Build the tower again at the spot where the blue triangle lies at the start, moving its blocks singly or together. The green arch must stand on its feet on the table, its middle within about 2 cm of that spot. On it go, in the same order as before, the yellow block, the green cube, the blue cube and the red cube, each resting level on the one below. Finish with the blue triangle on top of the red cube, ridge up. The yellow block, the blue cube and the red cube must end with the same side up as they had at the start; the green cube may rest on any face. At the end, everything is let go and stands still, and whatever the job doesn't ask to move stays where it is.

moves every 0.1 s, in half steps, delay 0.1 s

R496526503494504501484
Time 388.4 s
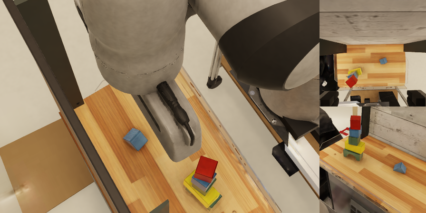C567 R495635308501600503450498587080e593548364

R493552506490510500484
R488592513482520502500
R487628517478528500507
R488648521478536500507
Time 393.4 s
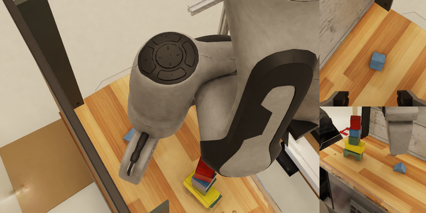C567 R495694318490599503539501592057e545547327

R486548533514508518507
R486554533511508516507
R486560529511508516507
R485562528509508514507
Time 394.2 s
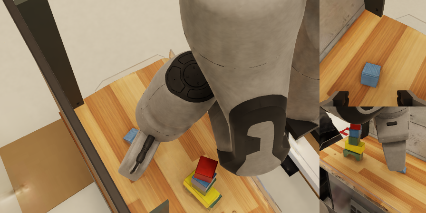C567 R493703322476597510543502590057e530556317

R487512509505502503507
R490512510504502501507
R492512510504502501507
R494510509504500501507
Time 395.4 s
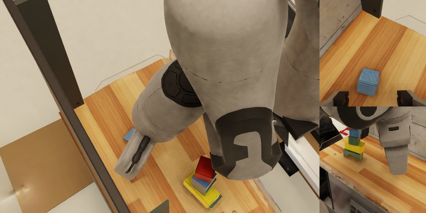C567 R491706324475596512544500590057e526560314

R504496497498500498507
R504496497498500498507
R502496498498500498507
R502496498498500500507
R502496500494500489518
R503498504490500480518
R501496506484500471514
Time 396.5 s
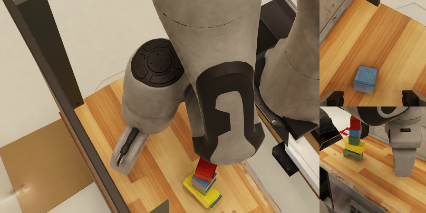C567 R491706325490599505545500589069e524556326

R501540496499496494506
R501542494499496496506
R499540496499498496506
R498532500500498498506
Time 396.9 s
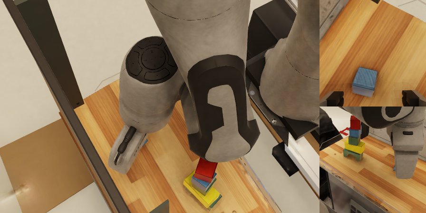C567 R491708325492600504545501589069e522557328

R498526500500498498506
R498520500500498500495
R498518498500498500495
R500518500500498500495
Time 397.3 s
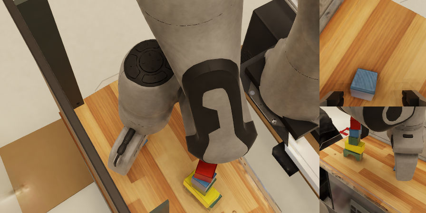C567 R491710325492600504545500590067e520559328

R500516500500500500495
R498514502500502500495
R498508502500504500495
R498504500500502500495
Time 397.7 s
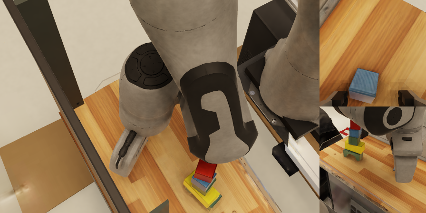C567 R491712325492600503543500590057e518560327

R498498500500502500495
R498496500500500500495
R500494500500500500495
R508472511500504500495
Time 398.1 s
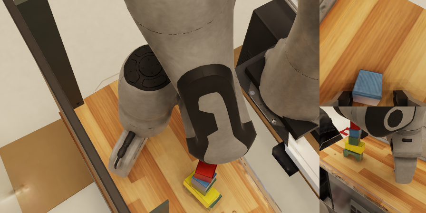C567 R491713325492600503544500590048e517561327

R516450519500506500495
R516418550498518498495
R518388576496528499495
R493414595496534499495
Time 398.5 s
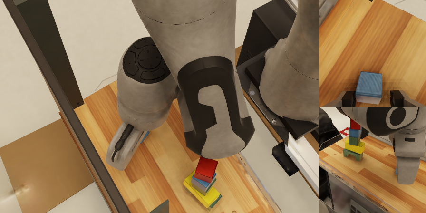C567 R490710329492600505548500588041e519559330

R470450602496538501495
R465510579498528498495
R465560556501518496495
R477564525501506496495
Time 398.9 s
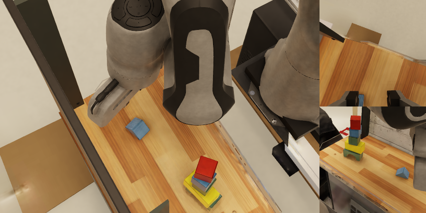C567 R485702343491600505564502577030e525552339

R486556503501500496495
R494538491502498498495
R500518488500498498495
R500506490498498500495
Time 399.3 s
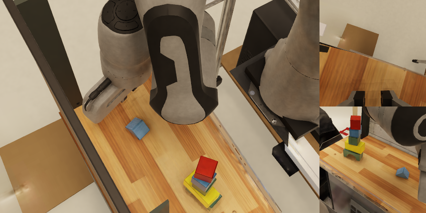C567 R483710347494600506566500576019e516558340

R500498490498498500495
R500498492498500500495
R502498498500500500495
R500498500500500500495
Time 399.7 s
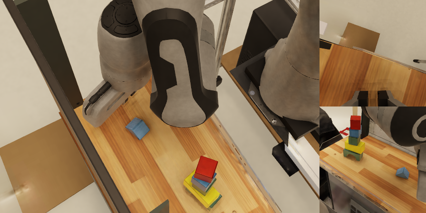C567 R483710345493600505565500576011e516559340

R500498502500502500495
hold
hold
hold
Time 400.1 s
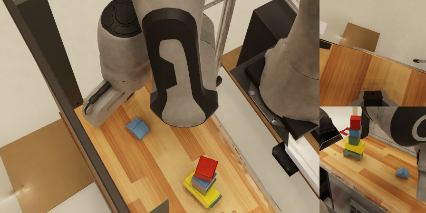C567 R483710345493600505565500576000e516559340

hold
hold
R509472496500498498540
R517446494497498496540
R535418472494490491540
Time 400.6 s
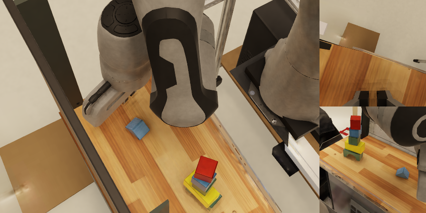C567 R483710345494600505565500576020e517558340

R551394451491480484528
R557416427496472493519
R554446415502466502512
R545504421509468514507
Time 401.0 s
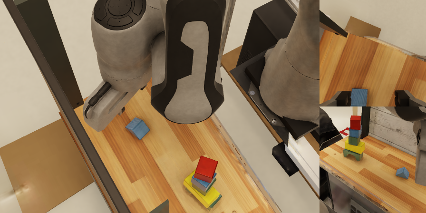C567 R486700338498600502560500580051e529550340

R535556432512474520507
R520562459511482516507
R512556489510490508507
R502540510508496500507
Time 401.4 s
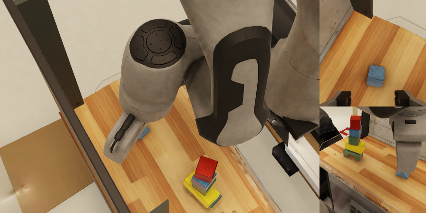C567 R491702327488599504550502587051e531551330

R492522512504498501507
R489510506502498502507
R491504506502498502507
R495506505502498500507
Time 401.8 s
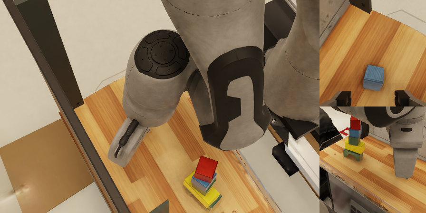C567 R491705328488599506549501587051e526555326

R499506504502498500507
R502506500502496498507
R504506497502496498507
R502504498500498500507
